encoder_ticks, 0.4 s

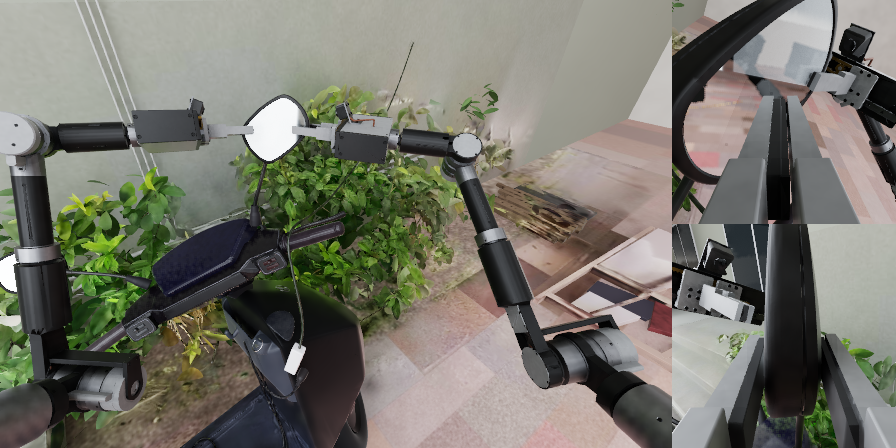R joints 159 -96 -100 -54 85 67 -49, 721 63 1317, 21 98 5, 97 -20 -10, 20. L joints -137 -94 92 -106 -61 83 -2, 699 161 1322, 41 -90 -10, -80 -42 44, 0. Torso joints 553. Base. Camera 140 1 1518, 81 0 -58, 0 -100 0
3859,951,915,1429,3019,2811,1494,20,493,979,3099,839,1356,2998,2024,0,553,0,0,2048

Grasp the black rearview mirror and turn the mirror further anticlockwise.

3860,952,918,1432,3023,2814,1492,60,492,979,3099,839,1356,2998,2024,0,553,0,0,2048
